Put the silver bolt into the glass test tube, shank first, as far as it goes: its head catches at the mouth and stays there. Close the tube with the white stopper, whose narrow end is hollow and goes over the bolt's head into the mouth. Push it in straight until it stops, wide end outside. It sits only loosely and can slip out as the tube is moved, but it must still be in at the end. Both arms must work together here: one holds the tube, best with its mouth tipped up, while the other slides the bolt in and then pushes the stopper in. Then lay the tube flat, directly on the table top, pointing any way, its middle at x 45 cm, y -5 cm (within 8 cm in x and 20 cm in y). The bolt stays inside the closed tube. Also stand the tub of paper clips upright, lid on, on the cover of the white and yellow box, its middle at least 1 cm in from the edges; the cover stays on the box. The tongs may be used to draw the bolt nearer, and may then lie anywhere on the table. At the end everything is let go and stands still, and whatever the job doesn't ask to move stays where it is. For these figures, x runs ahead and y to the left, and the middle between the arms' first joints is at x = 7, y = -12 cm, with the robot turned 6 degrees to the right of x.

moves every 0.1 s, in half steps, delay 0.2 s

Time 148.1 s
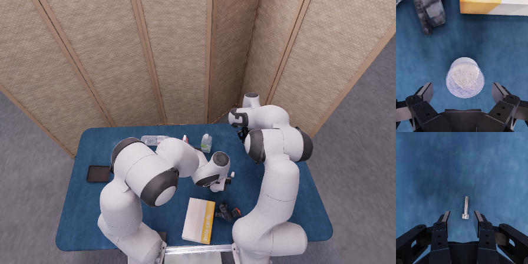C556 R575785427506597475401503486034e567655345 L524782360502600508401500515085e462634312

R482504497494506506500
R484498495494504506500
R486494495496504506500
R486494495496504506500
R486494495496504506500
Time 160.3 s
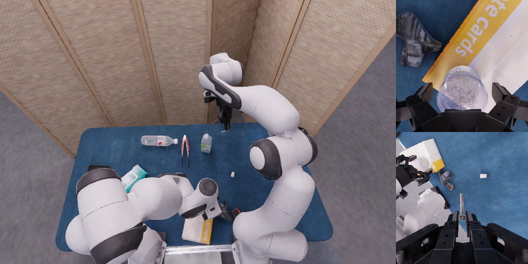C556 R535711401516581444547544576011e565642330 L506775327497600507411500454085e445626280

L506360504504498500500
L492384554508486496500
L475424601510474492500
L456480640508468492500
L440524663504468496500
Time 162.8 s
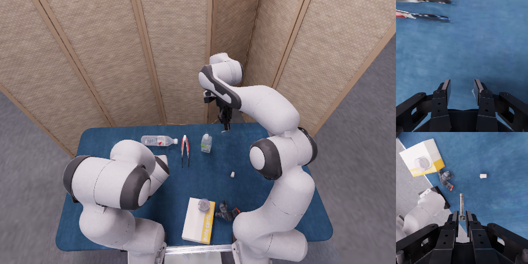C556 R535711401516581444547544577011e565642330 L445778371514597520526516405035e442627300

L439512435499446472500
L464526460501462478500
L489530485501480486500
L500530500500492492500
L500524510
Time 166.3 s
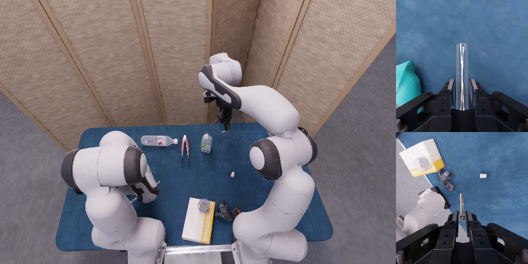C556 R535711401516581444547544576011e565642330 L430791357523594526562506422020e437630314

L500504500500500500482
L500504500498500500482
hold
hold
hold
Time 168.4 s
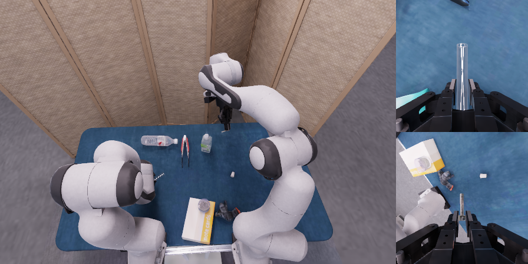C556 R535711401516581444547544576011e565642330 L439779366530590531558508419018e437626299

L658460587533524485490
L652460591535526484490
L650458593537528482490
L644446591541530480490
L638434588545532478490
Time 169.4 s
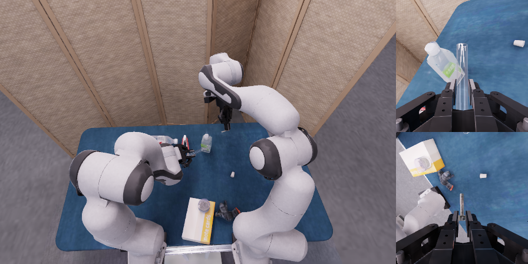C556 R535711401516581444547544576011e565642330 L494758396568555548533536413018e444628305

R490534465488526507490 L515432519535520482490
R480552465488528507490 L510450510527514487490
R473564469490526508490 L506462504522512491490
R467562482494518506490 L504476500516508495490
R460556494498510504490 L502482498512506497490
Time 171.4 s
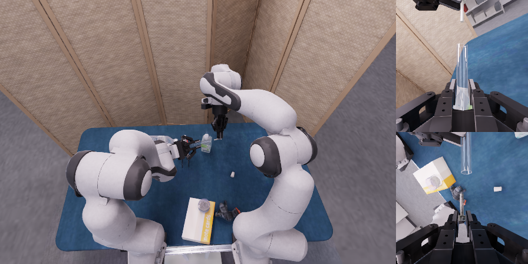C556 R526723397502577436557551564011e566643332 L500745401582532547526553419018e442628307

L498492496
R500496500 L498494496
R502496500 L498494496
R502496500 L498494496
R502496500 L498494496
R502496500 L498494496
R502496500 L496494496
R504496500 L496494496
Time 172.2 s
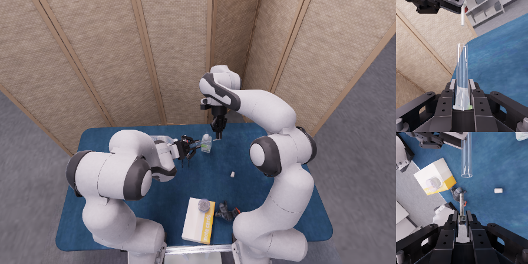C556 R525724397502577436557552564011e566644333 L500745402582532547526553419018e442628307

R504496500 L496494496
L498496496
L498496494
L498496494
L498496494
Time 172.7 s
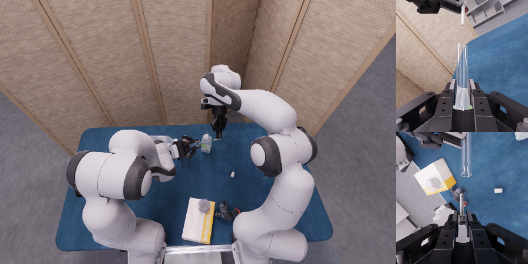C556 R525724397501577436557552564011e566644333 L500745402582531548526554420018e442628307

R498502502 L498498498
R496508506 L500500500
R492512508
R490518510502502500490
R487522511
R487522511
R484522507
R482522507
R484518505
R488516505
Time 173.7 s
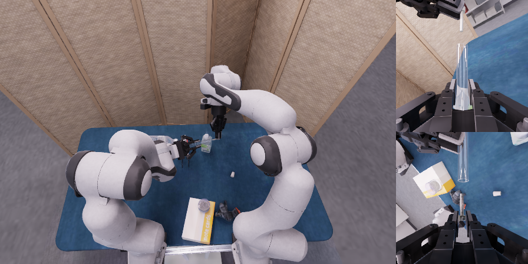C556 R524726398500578437558551564011e566644334 L500745402582531548526554420018e442628307

R492512506
R494510506
R496508506
R496508506
R496508506
R498506506
R498506506
R498506506
R500504506
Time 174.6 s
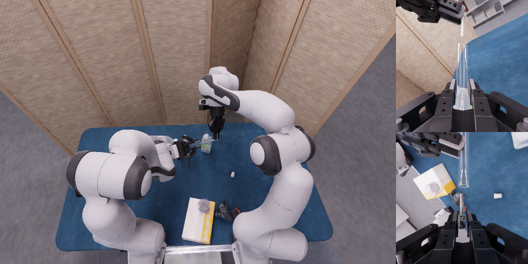C556 R522727398500578437558551563011e566645335 L500745402582531548526554420018e442628307

R500504506
R502502506
R504502504
R506502504
R506500502
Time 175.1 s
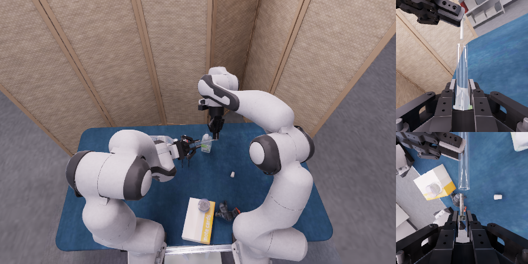C556 R522728399500578437558552563011e566646335 L500745402582531548526554420018e442628307

R506500502
R506500500
R506500500
R506502500
R506502500
R506506502
R504508502
R504508502
R502508504
R504506504
R504504504
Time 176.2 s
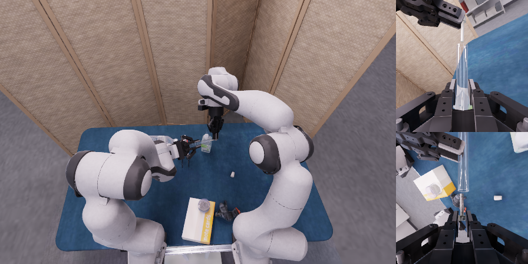C556 R521729399500577437558552563011e566646336 L500745402582531548526554420018e442628307

R506502502
R506500502
R506500502
R506500500
R504500500
R504500500
R504500500
R504500500
R506500500
R504500500
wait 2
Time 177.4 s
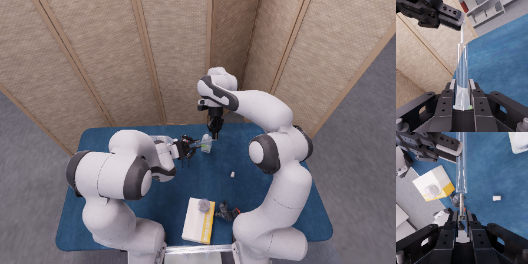C556 R521729399500578437558551563011e566647336 L500745402582531548526554420018e442628307

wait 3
R500500498
R496500498
R490506500
R486510501
R486512501
R484514503
R486514505
R484514507
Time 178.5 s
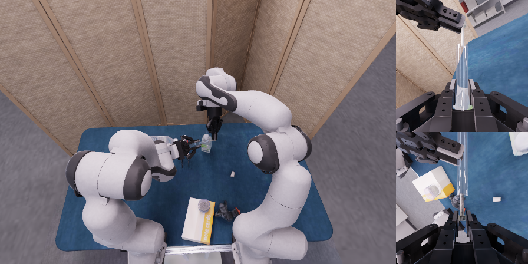C556 R520730399501578437557551564011e565647337 L500745402582531548526554420018e442628307

R488512505
R488512505
R488512505
R492508506
R494506504
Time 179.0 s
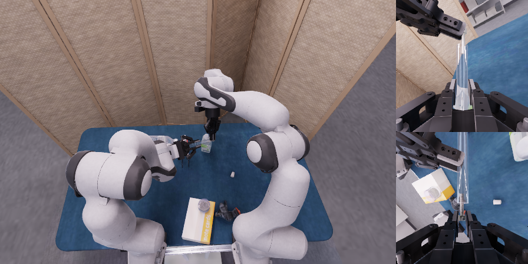C556 R518732400501578437557551564011e564648338 L500745402582531548526554420018e442628307

R496504504
R498502504
R498502504
R498502502
R498502502
R498502502
R498502502
R498502502
R498502502
R498502502
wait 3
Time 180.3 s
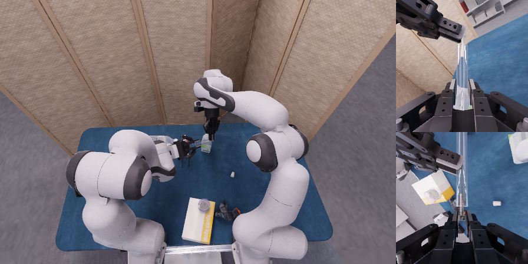C556 R517733400501578437558551564011e564649339 L500745402582531548526554420018e442628307

hold
hold
R498500500500500502525
R500500498500500502525
R500500498500500502524
R500500498500500502515
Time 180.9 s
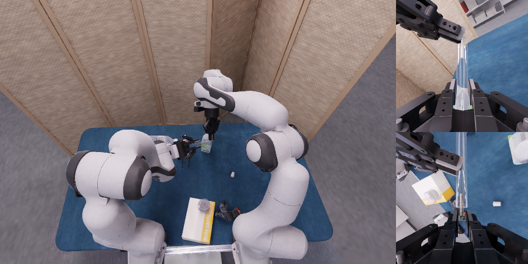C556 R517733401501578437558551564016e564649339 L500745402582531548526554420018e442628307

R500500498500500502506
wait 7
R504496496
R508492494
R525478489
R539464484
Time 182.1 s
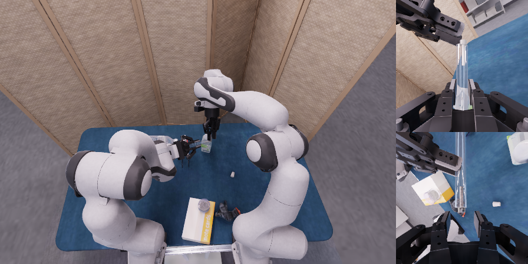C556 R517733401500578437558551564035e564649339 L500745402582531548526554420018e442628307

R565472473511516488500
R586486462521532477500
R594520450532550467500
R597550438538560462500
R591576428540568460500
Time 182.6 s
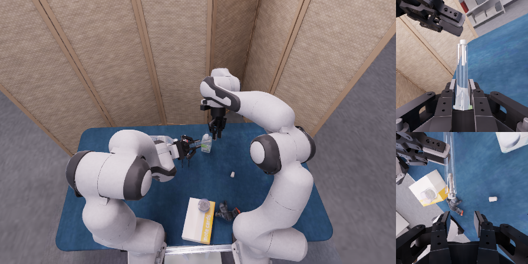C556 R525732401497581441565546561035e566645333 L500745402582531548526554420018e442628307

R588590420540572458500
R580598416540574462500
R572600413542576464500
R562600413541576470500
R556598412541576472500
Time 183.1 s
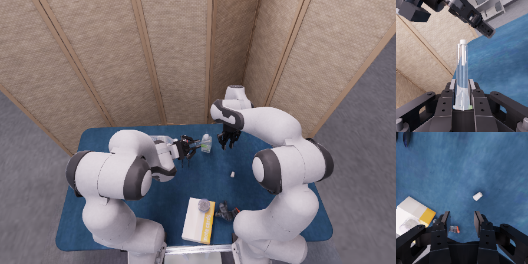C556 R539748394495593463592519535035e564633314 L500745402582531548526554420018e442628307

R548596416539576476500
R542596420537574478500
R533594431535568484500
R527592443531562487500
R516580463522544491500
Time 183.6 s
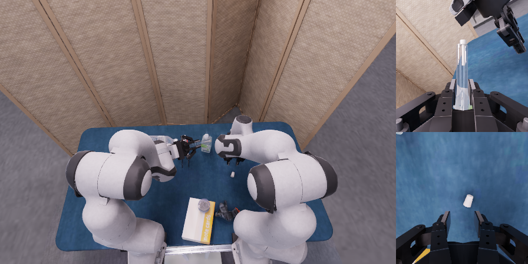C556 R547770381497599487600502492035e559629303 L500745402582531548526554420018e442628307

R507572478514530495500
R500554496508518498500
R498542506504510502500
R498526510502506502500
R498514510
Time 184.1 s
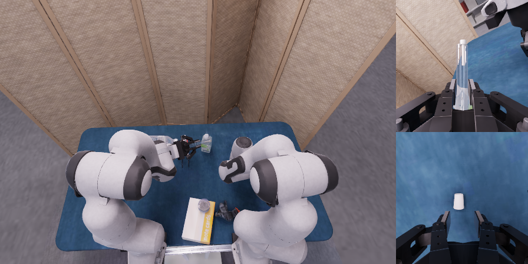C556 R550783374501600500595499470035e562630307 L500745402582531548526554420018e442628307

R497506512
R497500512
R497500512
R497500512
R497500512
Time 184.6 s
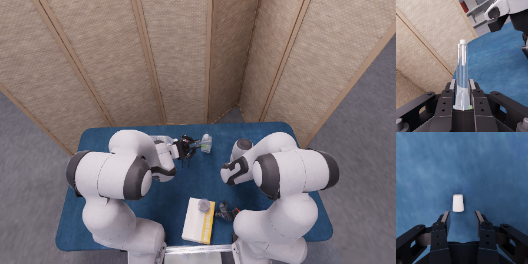C556 R550786373500600500595500468035e564631310 L500745402582531548526554420018e442628307

R497500512
R497500512
R496500510
R496502506
R496502502
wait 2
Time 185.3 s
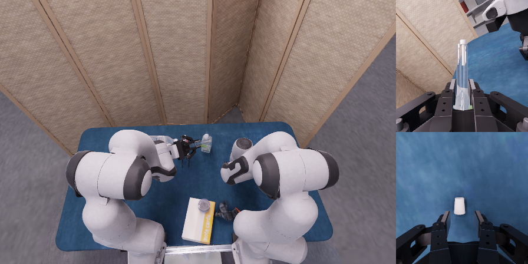C556 R550785375500600501595500468035e564631311 L500745402582531548526554420018e442628307

hold
R498506500
R496512500
R494526500
R490538500500502500500
R492544500
R492544500
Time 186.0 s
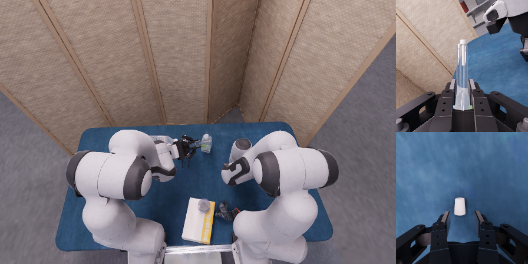C556 R549787375501600501595499468035e565632313 L500745402582531548526554420018e442628307

R494536502
R496524506
R496514506
R498506506
R498500506
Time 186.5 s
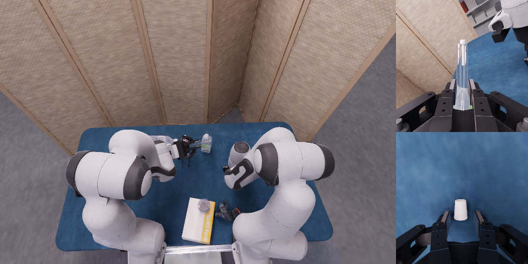C556 R549794374501600500594499467035e567635320 L500745402582531548526554420018e442628307

R498498504
R498498504
R498498504
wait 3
R500498502500500502465
R500498502500500502465
R500498502500500502468
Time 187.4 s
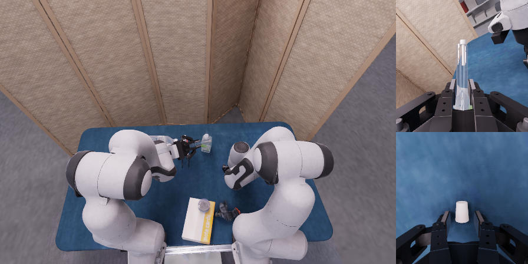C556 R548794374501600500594500467034e567636321 L500745402582531548526554420018e442628307

R500500500500500502478
R500500500500500502482
R500500500500500502482
R500500500500500502482
hold
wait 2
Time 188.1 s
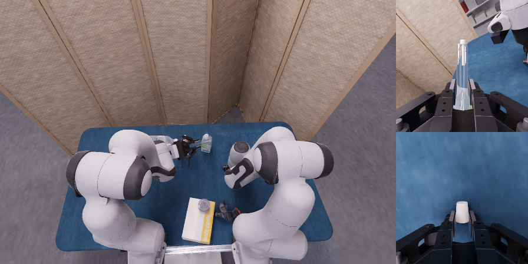C556 R549794375500600501594500467018e567636321 L500745402582531548526554420018e442628307

hold
hold
hold
hold
hold
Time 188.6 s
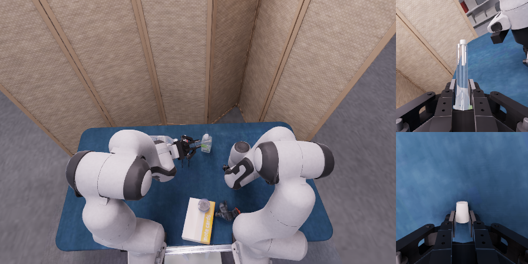C556 R548794375500600501594500467018e567636321 L500745402582531548526554420018e442628307

R500494498 L500500500500504502490
R500488498 L500502498502510506490
R500464498 L496508496503522512490
R504442496 L494512494507534520490
R508420494498498496490 L488518495509542524490
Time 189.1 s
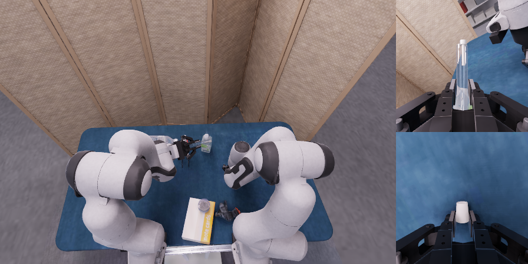C556 R548794375499600501594502467018e567636320 L500745401583532546524554420018e442628307

R513404489496494494490 L480522499509546526490
R497392486490484500490 L478526499509548524490
R477384483484474505490 L478526499509552522490
R445380483477462517490 L478526497509554520490
R418376488473454527490 L480524497509556518490
